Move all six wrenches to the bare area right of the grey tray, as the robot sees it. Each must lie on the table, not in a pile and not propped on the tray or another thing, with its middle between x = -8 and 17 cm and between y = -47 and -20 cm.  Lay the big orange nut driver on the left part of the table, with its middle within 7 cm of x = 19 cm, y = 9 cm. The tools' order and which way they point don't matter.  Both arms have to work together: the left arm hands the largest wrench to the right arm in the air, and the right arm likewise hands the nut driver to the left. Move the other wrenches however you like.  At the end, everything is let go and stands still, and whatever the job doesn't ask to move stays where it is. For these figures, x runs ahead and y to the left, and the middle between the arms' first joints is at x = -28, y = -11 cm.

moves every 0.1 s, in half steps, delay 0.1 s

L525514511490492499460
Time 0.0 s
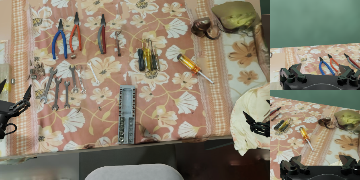C575 R600750306465561571590501544090e603711164 L405749327521530593598497478090e395751175

L550526519482484498460
L568516521484490498460e418458536
L567524517482490500460e390436555
L567534517478488500470
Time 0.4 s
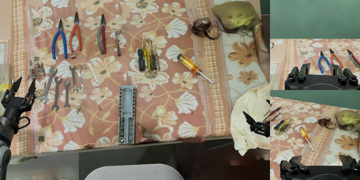C575 R600750306465561571590501544090e603711164 L412753331511540591599494490042e386749182

L567528513482492498483
L565522517482490498495e450498615
L569528517480486498500e465516641
L563520516484490500500
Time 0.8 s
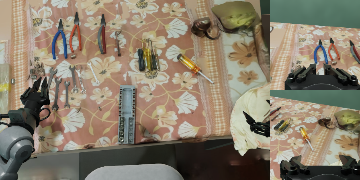C575 R600750306465561571590501544090e603711164 L425761334500556583600492505019e374748206

L565522515482490498500
L567528517480484498500e548560636
L562524518484488498500e546542621
L565526517482490498500
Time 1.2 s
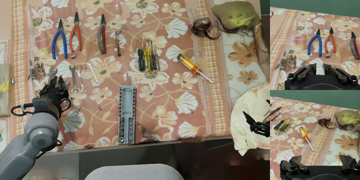C575 R600750306465561571590501544090e603711164 L437766337493566575599493515019e376751233

L563530515478484498500
L531536509477478506500e429190738
L519550506471470509500e493202726
L503552510469464513500e538234701
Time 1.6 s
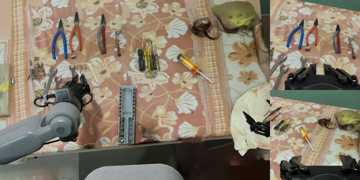C575 R600750306465561571590501544090e603711164 L456770338498574567598487517019e373727264

L496544518472464515500e565284666
L481520524486472515500e558350602
L495504528497486510500
L518516504490492501500
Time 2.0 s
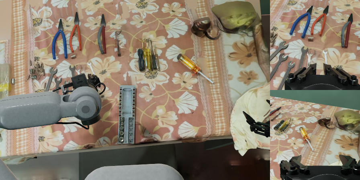C575 R600750306465561571590501544090e603711164 L457776340483582555594496535019e381699287

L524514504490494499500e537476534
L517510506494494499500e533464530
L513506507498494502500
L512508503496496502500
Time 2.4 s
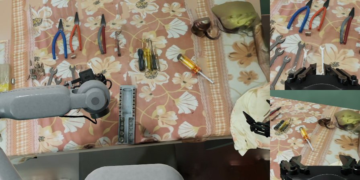C575 R600750306465561571590501544090e603711164 L461778341481585550592498539019e387694293

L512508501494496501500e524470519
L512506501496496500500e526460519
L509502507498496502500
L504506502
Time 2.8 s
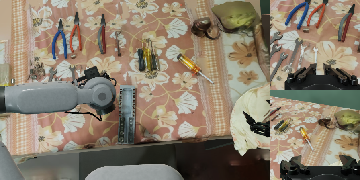C575 R600750306465561571590501544090e603711164 L464779340480586546591499541019e391690295

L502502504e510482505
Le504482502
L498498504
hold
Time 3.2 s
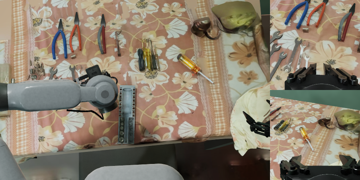C575 R600750306465561571590501544090e603711164 L464780341479587545591500542019e393688297

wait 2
L494500475
L490500457
L493500453
L494500463e497472494
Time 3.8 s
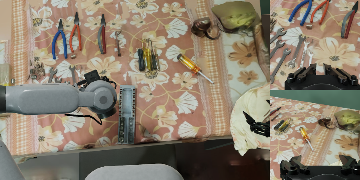C575 R600750306465561571590501544090e603711164 L463780336479587545591500542019e392688296

L493498469e498466496
L494496475
L498500478
L496500479
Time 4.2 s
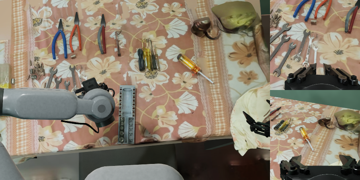C575 R600750306465561571590501544090e603711164 L462780330479587545591500542019e391683295

L496498483e496480496
L496498483e498478496
L497498486
L497500486
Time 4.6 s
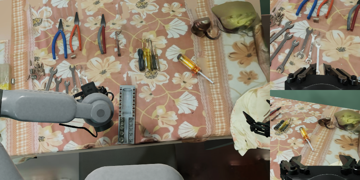C575 R600750306465561571590501544090e603711164 L461780327479587545591500542019e392682295

L499500492
L498500496
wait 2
L490520515
L483536532500502498500
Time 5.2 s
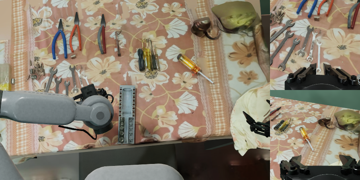C575 R600750306465561571590501544090e603711164 L461780327480587546591500541019e391682295

L483532524
L486526521
L490526521
L486526521
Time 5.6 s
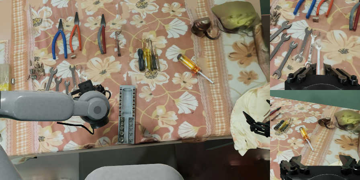C575 R600750306465561571590501544090e603711164 L459786332481587546591499541019e389685294

L490522517
L493518513
L493512507
L495512506
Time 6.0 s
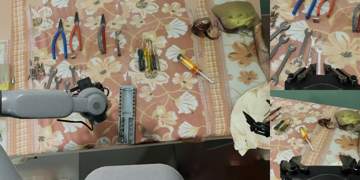C575 R600750306465561571590501544090e603711164 L457790335481587546591499541019e389687294

L498514504
L498514502
L500514502
L502514502
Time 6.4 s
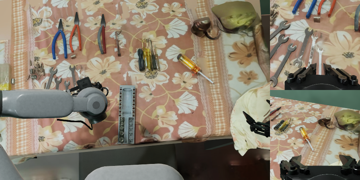C575 R600750306465561571590501544090e603711164 L456792335480587546591499541019e389688294

L502510500500500500482
L500508498500500500482
L500508496498500500490
L500506496
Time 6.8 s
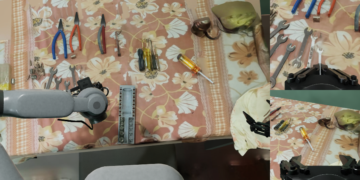C575 R600750306465561571590501544090e603711164 L456793336480586546591499541005e389687294

L500506496
L500506496
L500506496
L500506496
L500506496
L500506496
L500506496
L500506496
L500506496
L500506496
L500506496
L500506496
L500506496
L500506496
L500506496
L516468498498518500496
L532432497498534500496
L548428503502538498496
L556450502502540498496
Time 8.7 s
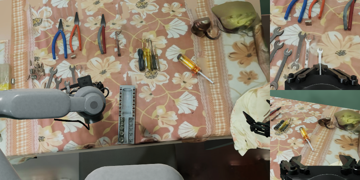C575 R600750306465561571590501544090e603711164 L461785335487587548596500526005e387683292

L559474498502540500496
L562482500502540500496
L566492499500540500496e509506507
L564496501500540500496e507514509
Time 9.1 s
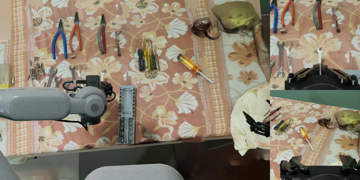C575 R600750306465561571590501544090e603711164 L474780335504587550600500493005e389680293

L566500499500540498496
L564498501500538498496
L564498503500538500496
L564498505500538500496
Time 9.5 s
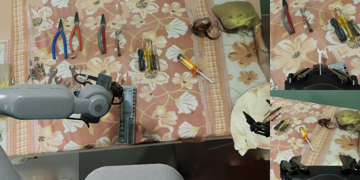C575 R600750306465561571590501544090e603711164 L488780334519587546593499464005e391681295

L562498504500538500496e517510514
L562496504502538500496e517512514
L564498503500538498496
L564498501500538500496
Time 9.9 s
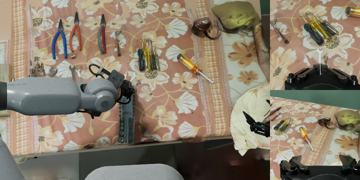C575 R600750306465561571590501544090e603711164 L499780334530587540581499441005e395681297

L562500504500538500496
L564502505500538500496
L558512506500536500496e552472519
L558520504500538500496e560468520
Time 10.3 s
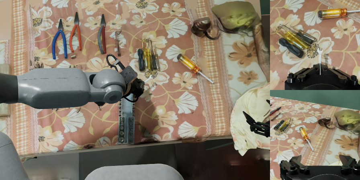C575 R600750306465561571590501544090e603711164 L513780334540587530561499420005e402681301

L541540508502524502496
L533558509500510502496
L524552498498506500496
L510530501e525498509
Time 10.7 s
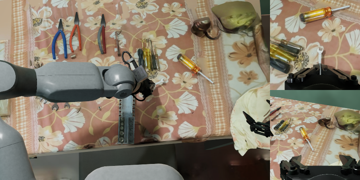C575 R600750306465561571590501544090e603711164 L522788334544587523547500412005e412680305

L502518502e520488504
L498510502500500502516
L498506502500500500516
L500498502500500500513
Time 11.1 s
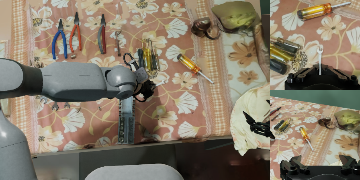C575 R600750306465561571590501544090e603711164 L522792334545587523547499411011e415680306

L500494500
L494470497
L490448495e487454487
L485434492e480442480
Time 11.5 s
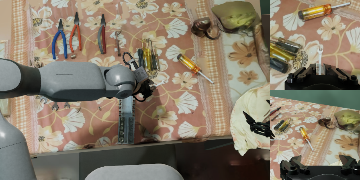C575 R600750306465561571590501544090e603711164 L521787334544587523547499412019e414676304

L477434486
L485462488
L501486494
L503498494
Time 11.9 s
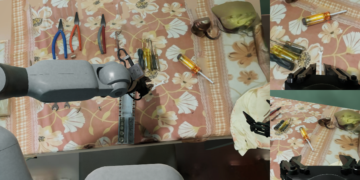C575 R600750306465561571590501544090e603711164 L518778333544587523547500412019e410669302

L502498496
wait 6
L498500504500496498500e496502500
L490494517503484492500e484504494
L476488538505468486500e467506489
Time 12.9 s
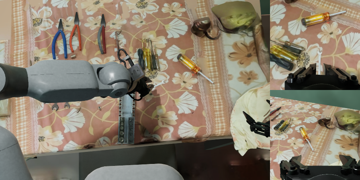C575 R600750306465561571590501544090e603711164 L518778333545586525549499413019e409669301

L451490549506452484500e455508483
L422492554506438484500e446512478
L386502549503426486500e438514474
L354512531499418492500e437516469
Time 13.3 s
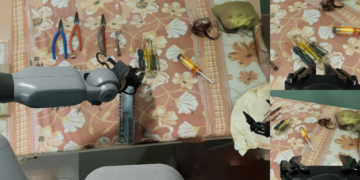C575 R600750306465561571590501544090e603711164 L506774345541579547579495439019e400671297

L329526503490414499500e437516465
L322534472486414503500e441516466
L327538444483422506500e449516467
L349538424481434508500e457514469
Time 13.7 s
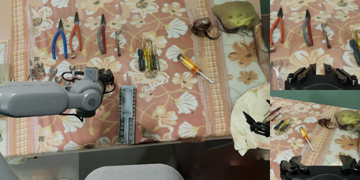C575 R600750306465561571590501544090e603711164 L471779345507582557600493498019e389674291

L387528428483450508500e468512477
L435518451489470507500e481508486
L474510479496490504500e494504495
L493504493
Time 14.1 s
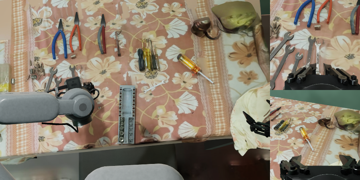C575 R600750306465561571590501544090e603711164 L451783334486587548596499529019e383676287

L496502498
L496502500
L496502500
L496502500
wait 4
L492524517
L486548535
L487542527
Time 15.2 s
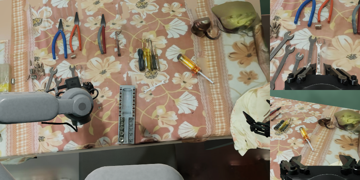C575 R600750306465561571590501544090e603711164 L450788337486587548596499529019e382678287

L495524514e494530501
L499516506e492530499
L500516502
L502510502
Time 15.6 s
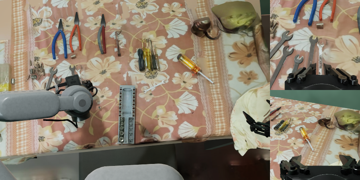C575 R600750306465561571590501544090e603711164 L449792338485587548596500529019e382682288

L504506502
L502508500
L502508498498500500481
L502508498498500500481
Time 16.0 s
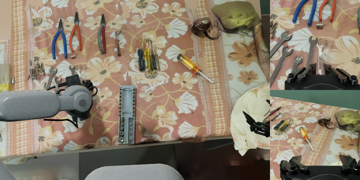C575 R600750306465561571590501544090e603711164 L449793339485586548596500530012e382683288

L502504496498500498489e496510498
L502504496498500498494e496510498
L500504496500500500494
L500504496500500500494
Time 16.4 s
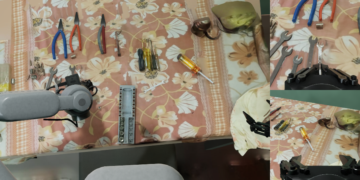C575 R600750306465561571590501544090e603711164 L449793339486586548596499530007e381683287

L500488496
L500474496
L516442498
L532418501
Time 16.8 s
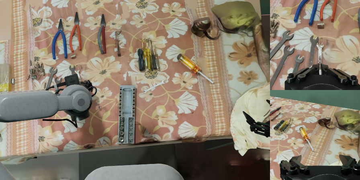C575 R600750306465561571590501544090e603711164 L449788337485587546595500531007e381682287

L528440505
L512476505
L502496500
L502496500
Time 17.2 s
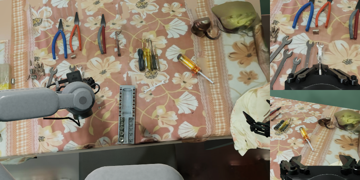C575 R600750306465561571590501544090e603711164 L452781338486587548596499530007e382678286

L502496500
L502496502
L502496502
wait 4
L528500497500518500494
L557498492500534500494
L568500485500540502494
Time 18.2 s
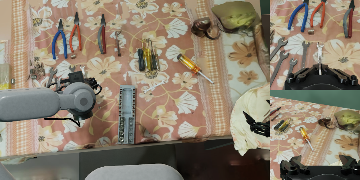C575 R600750306465561571590501544090e603711164 L458781337492587549598499518007e383677288

L568500485500540502494
L566502485498538500494
L564502486498538500494e513504511
L564500488500538500494e515502514
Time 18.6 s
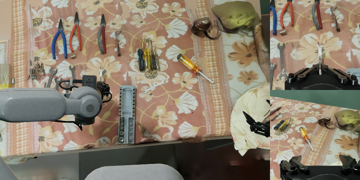C575 R600750306465561571590501544090e603711164 L472780335506587550599500488007e387676291

L568500487500538500494
L568500487500540500494
L565498491500538500494
L563500492500538500494
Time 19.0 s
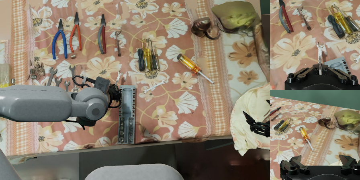C575 R600750306465561571590501544090e603711164 L485780332519587546593499463007e391675293

L567498493500538500494
L565498495500536500494
L567498495500538500494
L563500494500538500494
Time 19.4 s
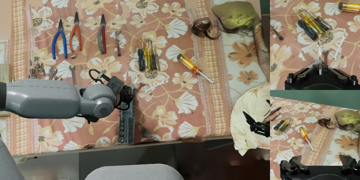C575 R600750306465561571590501544090e603711164 L500780329532587539578499438007e397674297

L563500494500536500494
L563508492500536500494
L565514493500538500494e558482522
L551538495500526502494e562492522
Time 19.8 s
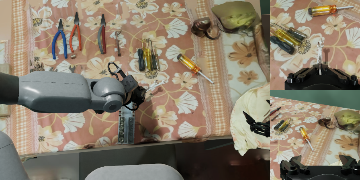C575 R600750306465561571590501544090e603711164 L516781325543586526553498415007e407674301

L534554503502514502494
L528562497498510502494
L514544499
L502526504
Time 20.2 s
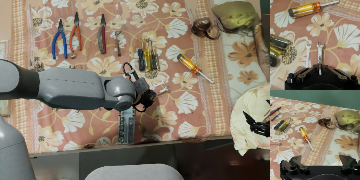C575 R600750306465561571590501544090e603711164 L522789325544587523546500411007e415676305

L496514504500498500518
L496510500500500500518
L496502500500500500515
L496498498
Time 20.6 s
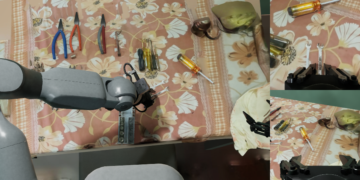C575 R600750306465561571590501544090e603711164 L523791325545586523546500411023e415677305

L490474497
L486452497
L483436492
L477436486
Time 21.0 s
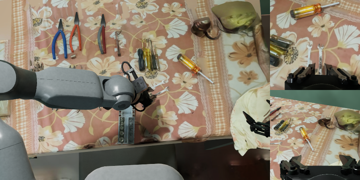C575 R600750306465561571590501544090e603711164 L521785325544587523547500412024e413673304

L483460490e488458483
L494488495e503476492
L494504497
L496506498
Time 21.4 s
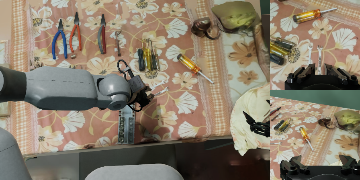C575 R600750306465561571590501544090e603711164 L518778323545586523546500411024e410666301

L498504498
L498504498
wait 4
L489500509500492500500e492498497
L460498536501474494500e471496487
L415494568503448490500e443492472
L362496586505424490500e422492458
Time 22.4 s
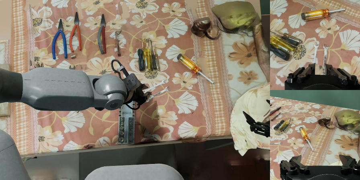C575 R600750306465561571590501544090e603711164 L513778328543585530559498419024e406666298

L317504578503410494500e413494449
L280516552498402498500e410496440
L270522512496400502500e416500437
L286526472491410507500e428504440
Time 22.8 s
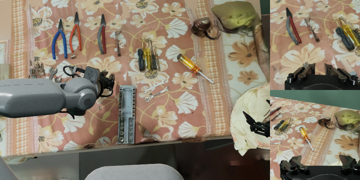C575 R600750306465561571590501544090e603711164 L467780343512584554599496484024e388665287

L332524451487430507500e445506450
L399514462492458503500e465502466
L461504484498484502500e485500486
L492498495
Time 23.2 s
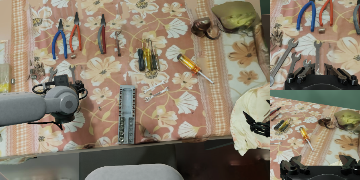C575 R600750306465561571590501544090e603711164 L443784336491587549598500519024e379666280

hold
hold
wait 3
L495518526
L489538547
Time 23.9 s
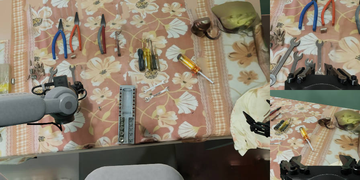C575 R600750306465561571590501544090e603711164 L443784336491587549598499519024e379667280

L485544549
L487532527e499530510
L493524511e494528503
L498518504
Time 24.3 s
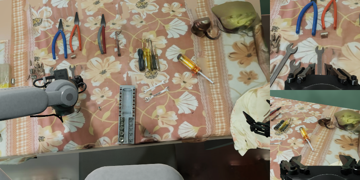C575 R600750306465561571590501544090e603711164 L441791343491587549598500519024e381671283

L500512502
L500508502
L500508500
L500508498498502500476
